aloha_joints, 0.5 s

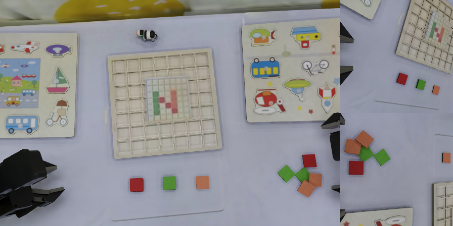R joints 22 -21 -18 -113 37 -7 95, 244 -297 46, -2 43 -90, 100 4 0, 107. L joints 39 24 8 -138 -35 30 -76, 219 220 71, 17 -48 -86, -94 -34 0, 35. Camera 158 5 837, 23 -1 -97, -4 -100 0
[0.673, 0.423, 0.137, -2.412, -0.606, 0.529, -1.327, 0.33, 0.389, -0.363, -0.315, -1.980, 0.649, -0.127, 1.665, 1.00]

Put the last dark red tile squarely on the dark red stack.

[0.673, 0.423, 0.137, -2.412, -0.606, 0.529, -1.327, 0.33, 0.412, -0.425, -0.264, -1.973, 0.567, -0.073, 1.595, 0.35]
